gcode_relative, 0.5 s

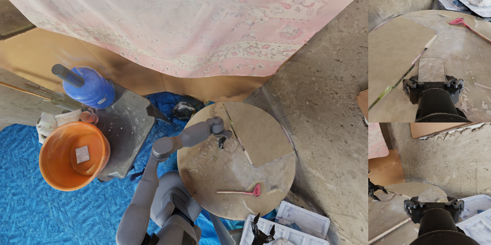R 378 -370 216, 96 4 -27, 3 -100 -5, 102. L 620 47 57, 5 -56 -83, -100 -9 0, 101. Camera 385 260 1198, 13 11 -98, 63 -77 -1

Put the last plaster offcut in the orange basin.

T2 G91 G1 X0.7 Y0.2 Z-12.1 A0.0 B0.0 C0.0 S101.8
